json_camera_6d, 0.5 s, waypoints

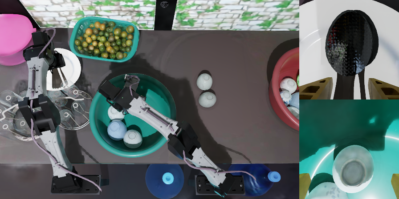R -91 -10 1056, 6 -13 99, 96 28 -2, 93. L -453 -171 1126, -15 -1 99, 95 -29 14, 40. Camera 1084, 0 -32 -95
{"right": {"position": [-0.091, -0.010, 1.056], "rotation": [0.275, -0.952, -0.136, 0.960, 0.280, -0.018], "gripper": 0.093}, "left": {"position": [-0.453, -0.171, 1.126], "rotation": [-0.290, -0.956, -0.048, 0.946, -0.294, 0.140], "gripper": 0.040}}

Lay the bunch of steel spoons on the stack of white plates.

{"right": {"position": [-0.091, -0.010, 1.055], "rotation": [0.274, -0.953, -0.132, 0.960, 0.278, -0.015], "gripper": 0.094}, "left": {"position": [-0.454, -0.178, 1.122], "rotation": [-0.281, -0.957, -0.072, 0.951, -0.288, 0.114], "gripper": 0.000}}
